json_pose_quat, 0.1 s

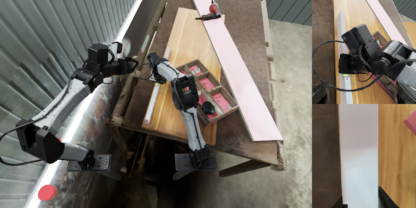R 501 -92 62, 32 -8 -95, -26 -97 -1, 23. L 383 53 350, 66 -60 -45, -36 -78 52, 67. Camera -145 -45 922, 48 -2 -87, -1 -100 2
{"right": {"position": [0.501, -0.092, 0.062], "rotation": [0.017, 0.978, -0.129, 0.164], "gripper": 0.023}, "left": {"position": [0.383, 0.053, 0.350], "rotation": [0.330, 0.849, -0.052, 0.409], "gripper": 0.067}}

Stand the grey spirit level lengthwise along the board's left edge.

{"right": {"position": [0.501, -0.093, 0.061], "rotation": [0.022, 0.976, -0.132, 0.169], "gripper": 0.000}, "left": {"gripper": 0.068}}
